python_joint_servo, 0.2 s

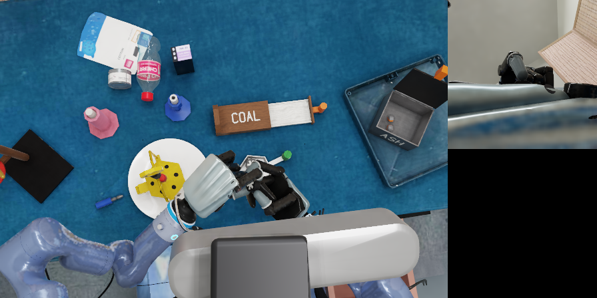R joints -19 -97 40 -125 -26 10 3, 306 -64 269, 24 59 77, 86 23 -45, 38, tips -34 81 131, -33 139 133, -28 83 92, -42 84 79, -72 97 92. L joints -65 -106 6 -93 83 96 20, 304 -53 275, -3 -84 -54, 49 -49 73, 29, tips 17 80 124, 14 132 126, 15 85 84, 29 85 71, 58 99 87. Camera 239 3 1121, 16 -1 -99, -6 -100 0
right.servo_j([-0.327, -1.700, 0.702, -2.179, -0.453, 0.176, 0.060])
right.gripper.move(0.038)
right.move_thumb(-0.034, 0.081, 0.131)
right.move_index(-0.033, 0.139, 0.133)
right.move_middle(-0.028, 0.083, 0.092)
right.move_ring(-0.042, 0.084, 0.079)
right.move_little(-0.072, 0.097, 0.092)
left.servo_j([-1.137, -1.841, 0.098, -1.630, 1.452, 1.678, 0.341])
left.gripper.move(0.029)
left.move_thumb(0.017, 0.080, 0.124)
left.move_index(0.014, 0.132, 0.126)
left.move_middle(0.015, 0.085, 0.084)
left.move_ring(0.029, 0.085, 0.071)
left.move_little(0.058, 0.099, 0.087)

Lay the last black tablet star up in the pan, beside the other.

right.servo_j([-0.365, -1.704, 0.711, -2.142, -0.468, 0.107, 0.057])
right.gripper.move(0.045)
left.servo_j([-1.131, -1.808, 0.109, -1.661, 1.460, 1.680, 0.341])
left.gripper.move(0.000)
